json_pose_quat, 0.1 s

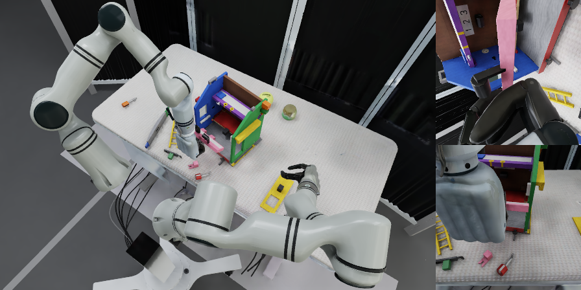R 359 -274 149, 17 93 -34, 89 -29 -34, 34, tips -17 95 113, -33 123 135, -29 87 77, -41 86 60, -60 81 54. L 306 50 165, 82 36 -44, -50 7 -87, 11, tips 14 97 106, 40 108 134, 36 84 80, 48 85 63, 64 81 53. Camera -136 -338 976, 46 31 -83, 57 -82 0
{"right": {"position": [0.359, -0.274, 0.149], "rotation": [0.443, -0.715, -0.397, -0.368], "gripper": 0.034, "thumb": [-0.017, 0.095, 0.113], "index": [-0.033, 0.123, 0.135], "middle": [-0.029, 0.087, 0.077], "ring": [-0.041, 0.086, 0.060], "little": [-0.060, 0.081, 0.054]}, "left": {"position": [0.306, 0.050, 0.165], "rotation": [0.476, -0.645, 0.553, -0.227], "gripper": 0.011, "thumb": [0.014, 0.097, 0.106], "index": [0.040, 0.108, 0.134], "middle": [0.036, 0.084, 0.080], "ring": [0.048, 0.085, 0.063], "little": [0.064, 0.081, 0.053]}}

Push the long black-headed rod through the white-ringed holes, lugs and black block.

{"right": {"position": [0.362, -0.278, 0.143], "rotation": [0.457, -0.728, -0.376, -0.345], "gripper": 0.035}, "left": {"position": [0.313, 0.051, 0.158], "rotation": [0.486, -0.639, 0.548, -0.232], "gripper": 0.000}}
